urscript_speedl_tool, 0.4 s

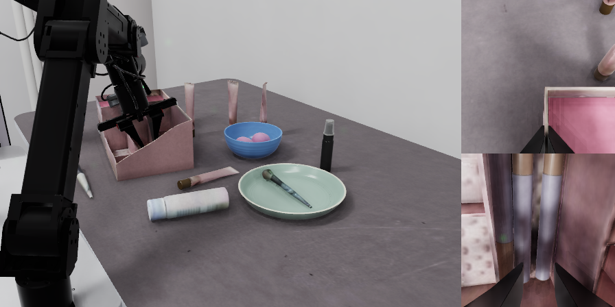R -174 367 869, 26 97 -4, 89 -22 41, 22. L -214 304 1086, 59 77 24, 38 0 -92, 2. Camera 415, 0 40 92, 100 0 0

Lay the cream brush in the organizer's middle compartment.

speedl(in_tool([-0.008, 0.009, -0.052, 0.00, -0.01, 0.00]), a=5) # right
rq_move(199) # right
speedl(in_tool([0.000, 0.000, 0.000, 0.00, 0.00, 0.00]), a=5) # left
rq_move(255) # left
